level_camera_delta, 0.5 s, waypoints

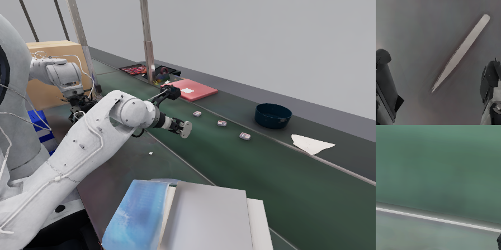R -34 350 556, 52 58 62, 78 -3 -63, 120. L -426 419 631, 29 91 -29, -70 0 -71, 76. Camera 484, 0 53 85, 100 -1 0

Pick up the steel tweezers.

L497505496501503500499
